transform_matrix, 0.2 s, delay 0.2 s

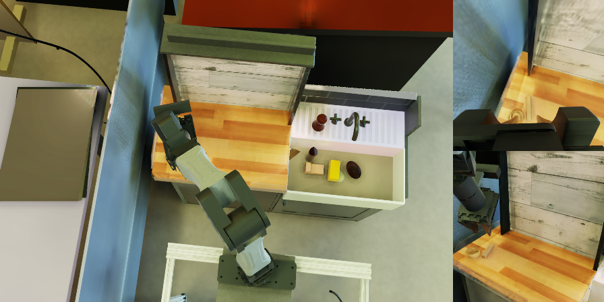R 325 236 174, 56 19 -81, 31 -95 -1, 39. Camera -35 76 1418, 27 3 -96, 10 -100 0
matrix: 0.772 0.307 0.557 0.325 0.244 -0.952 0.187 0.236 0.587 -0.008 -0.809 0.174; gripper: 0.039

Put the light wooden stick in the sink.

matrix: 0.781 0.306 0.544 0.321 0.252 -0.952 0.174 0.233 0.571 0.001 -0.821 0.173; gripper: 0.038
